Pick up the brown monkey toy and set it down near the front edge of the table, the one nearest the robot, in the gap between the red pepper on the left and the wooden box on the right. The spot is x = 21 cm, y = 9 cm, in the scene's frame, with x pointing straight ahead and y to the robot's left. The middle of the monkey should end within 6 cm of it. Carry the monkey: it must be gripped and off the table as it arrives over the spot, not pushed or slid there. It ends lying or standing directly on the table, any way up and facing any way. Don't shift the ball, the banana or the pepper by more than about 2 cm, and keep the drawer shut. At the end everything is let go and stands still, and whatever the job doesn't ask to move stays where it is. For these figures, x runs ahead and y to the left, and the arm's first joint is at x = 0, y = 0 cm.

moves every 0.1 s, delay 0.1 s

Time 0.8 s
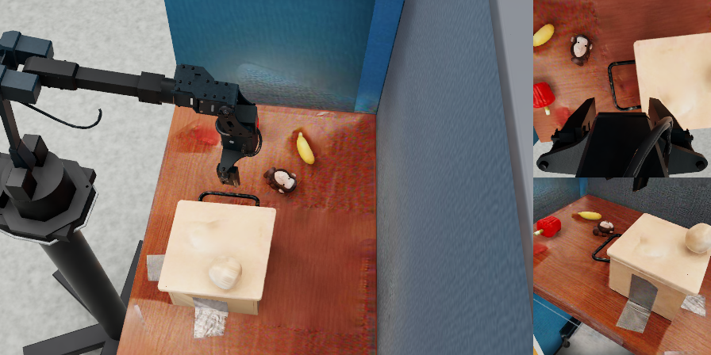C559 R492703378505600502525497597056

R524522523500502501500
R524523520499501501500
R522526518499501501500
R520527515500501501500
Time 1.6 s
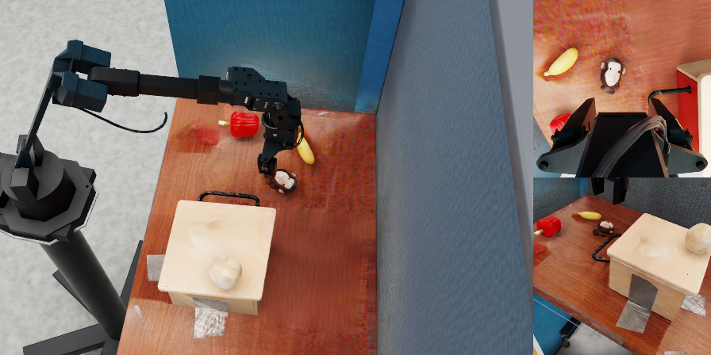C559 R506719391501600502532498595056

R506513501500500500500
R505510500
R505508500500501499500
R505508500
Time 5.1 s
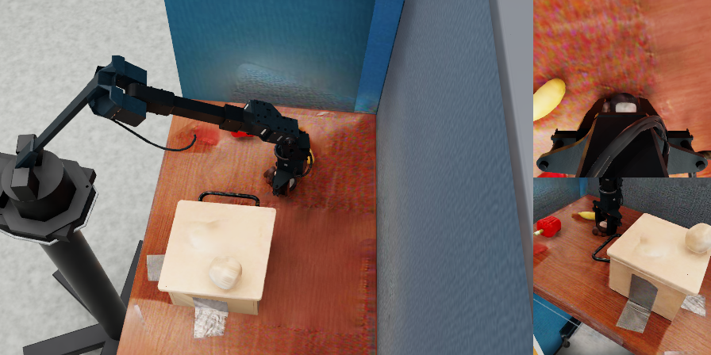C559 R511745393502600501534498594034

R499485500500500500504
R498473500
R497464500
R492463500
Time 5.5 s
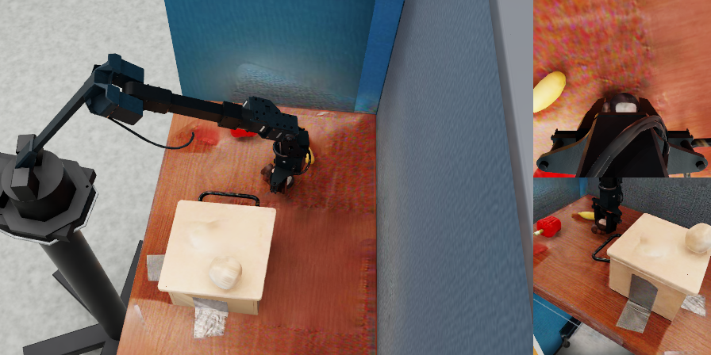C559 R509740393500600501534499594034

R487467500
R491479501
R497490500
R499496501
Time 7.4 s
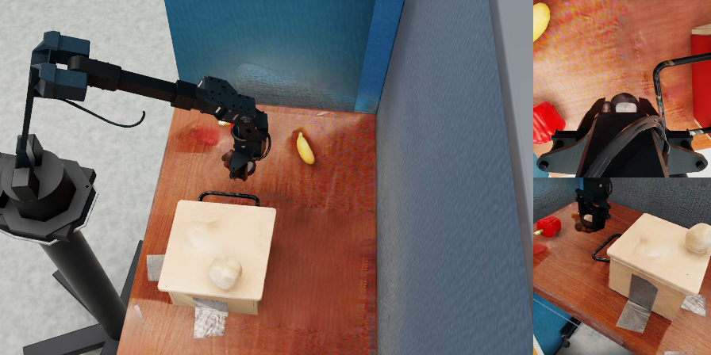C559 R491731393499600501534499594034

R480499501
R472502501
R465503501
R480500502
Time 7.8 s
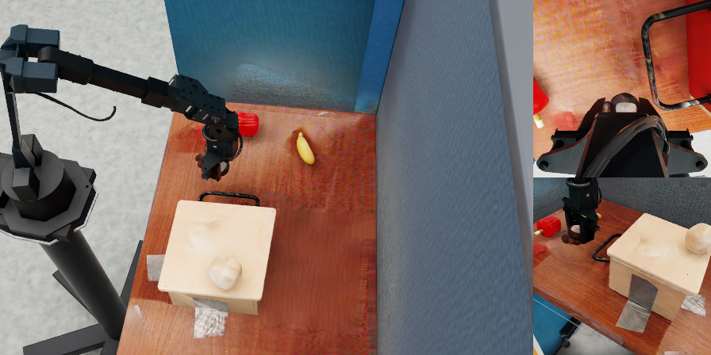C559 R479731393499600501534500594034

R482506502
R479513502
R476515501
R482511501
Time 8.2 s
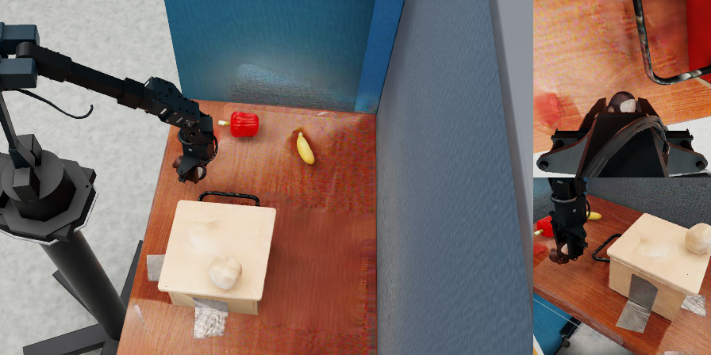C559 R470735394500600501534499594030

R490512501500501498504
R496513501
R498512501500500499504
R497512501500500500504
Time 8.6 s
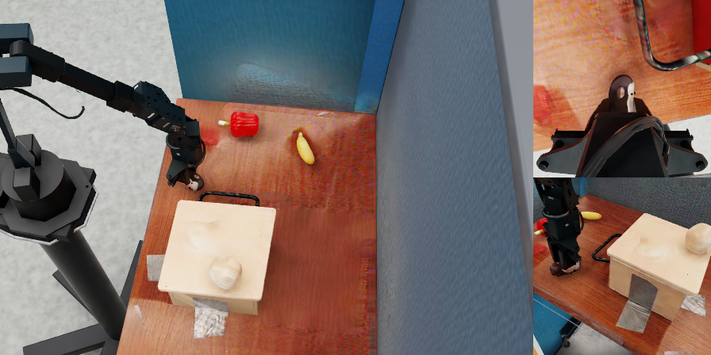C559 R466738394503600501534498594022

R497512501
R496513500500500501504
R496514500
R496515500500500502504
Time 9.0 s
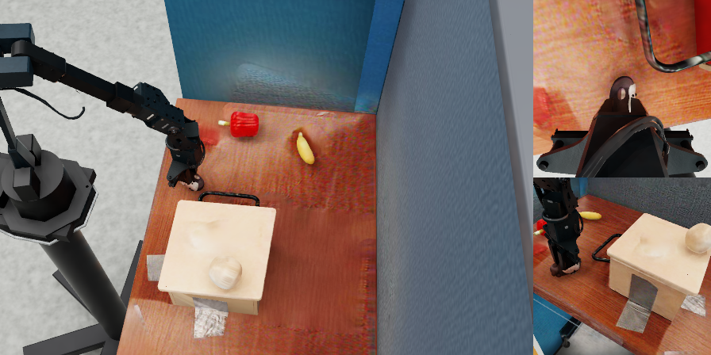C559 R467739394505600501535497594017

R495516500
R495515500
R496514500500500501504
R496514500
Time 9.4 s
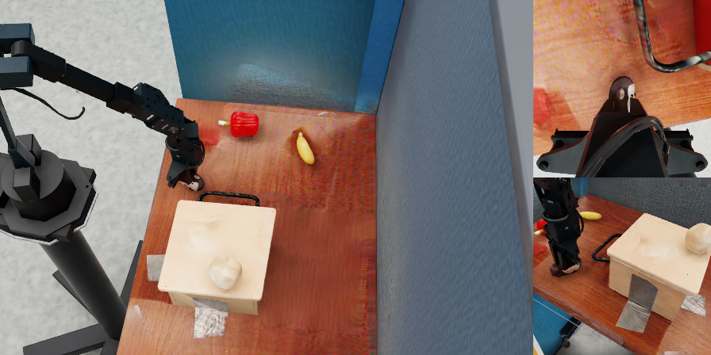C559 R467739394505600501535497594016

R496514500
R495514501
R495514501
R496514500
R496514500
R495517501500500502500
R494520501
R493522501501499503500
R493523501501499503500
R492525501501500503500
R492524501500500503500
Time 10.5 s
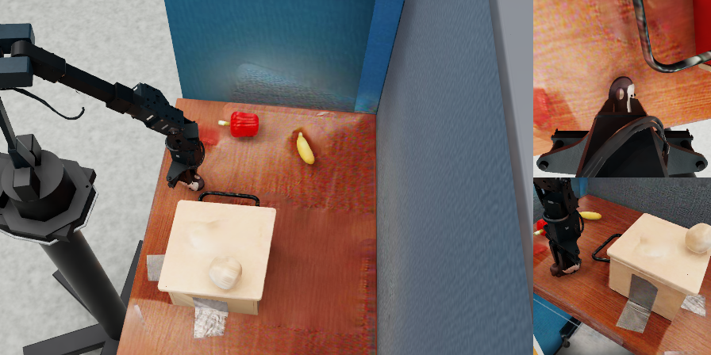C559 R467739394505600502535497594015

R493523501
R493523501
R493523501
R492523501500500503500
R492523501500500503500
R493523501
R493523501
R493523501500500503500
R500500500500500500500
hold
R497507500
R497506500
R496506500
R496505500
R496504500
R497505500
R497504500500500502540
R496503500500500502540
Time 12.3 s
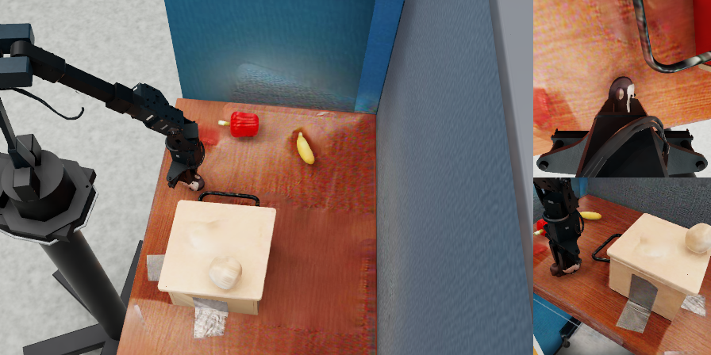C559 R467739394505600502535497594021

R496503500500499501529
R498501500500499501509
R500495500
R500489500
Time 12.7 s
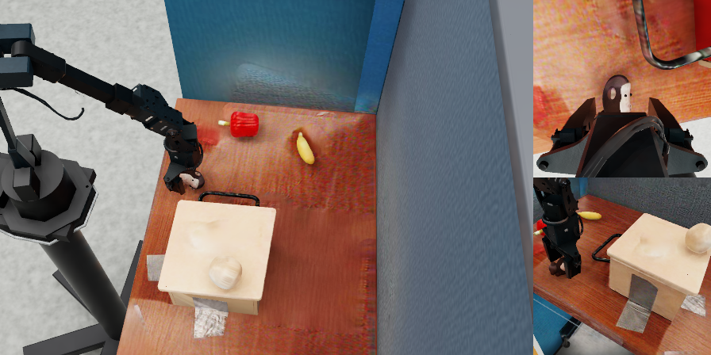C559 R465740394503600501535498594056

R500476501
R501465500
R504457500500500496500
R503455500500500497500
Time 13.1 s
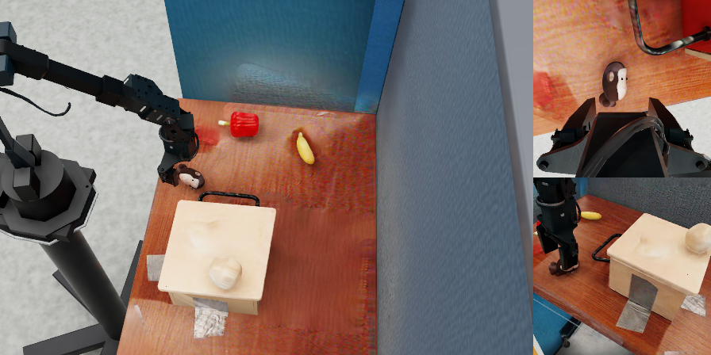C559 R463730394499600501535499594056

R503472501
R504490501501500497500
hold
hold
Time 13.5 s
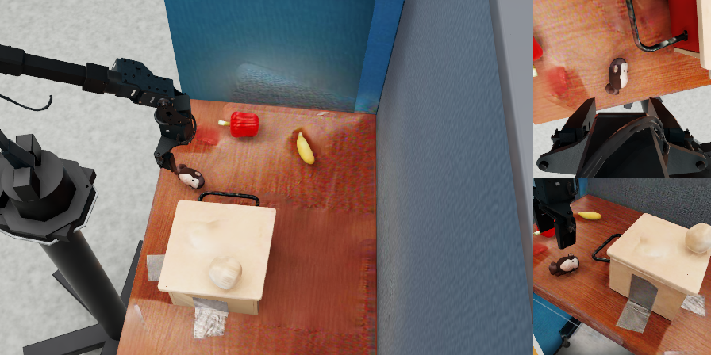C559 R464721394502600502535497594056

hold
hold
hold
hold
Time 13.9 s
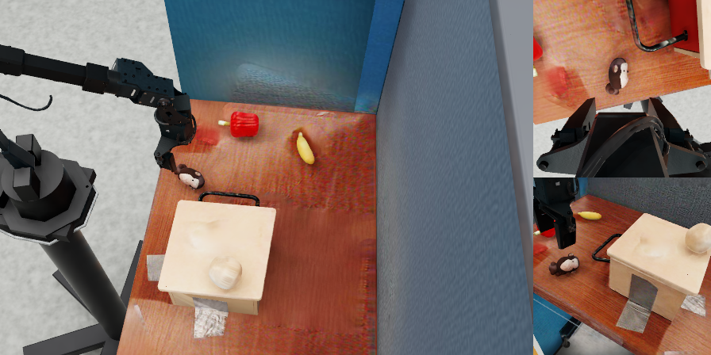C559 R464721394502600502535497594056

hold
hold
hold
hold
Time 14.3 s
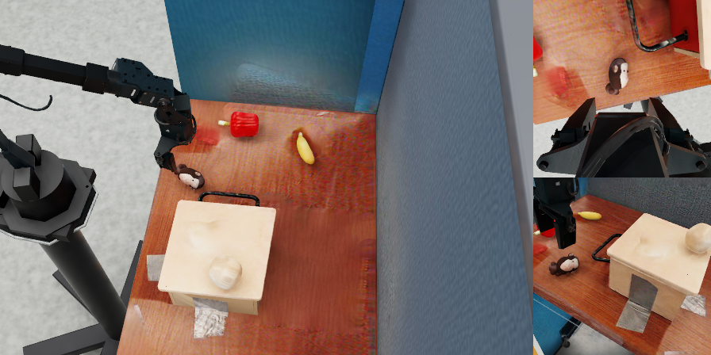C559 R464721394502600502535497594056

hold
hold
hold
hold
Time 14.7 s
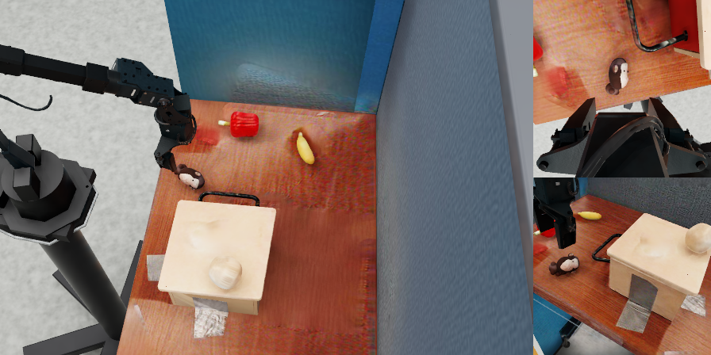C559 R464721394502600502535497594056

done
